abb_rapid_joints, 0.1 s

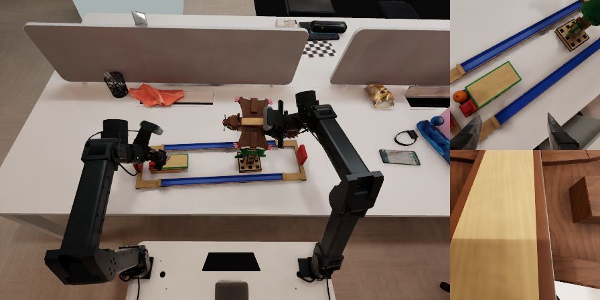R joints 9 111 105 -51 -44 -76, 448 -114 212, 27 75 -61, 93 -4 36, 31. L joints 6 76 76 -61 28 23, 318 244 226, 46 -44 -77, -49 -85 19, 63. Camera -93 41 915, 53 -2 -85, 0 -100 2
T_ROB_R: MoveAbsJ [8.9,110.9,104.7,-50.7,-43.8,-75.6], vmax, fine, tool0;
T_ROB_R: g_MoveTo 31.2;
T_ROB_L: MoveAbsJ [5.8,75.6,76.4,-60.6,27.6,22.9], vmax, fine, tool0;
T_ROB_L: g_MoveTo 63.1;

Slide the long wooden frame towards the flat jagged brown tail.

T_ROB_R: MoveAbsJ [9.1,116.3,114.0,-65.3,-45.0,-78.3], vmax, fine, tool0;
T_ROB_R: g_MoveTo 0.0;
T_ROB_L: MoveAbsJ [8.5,73.0,72.8,-59.1,24.1,21.7], vmax, fine, tool0;
T_ROB_L: g_MoveTo 64.0;
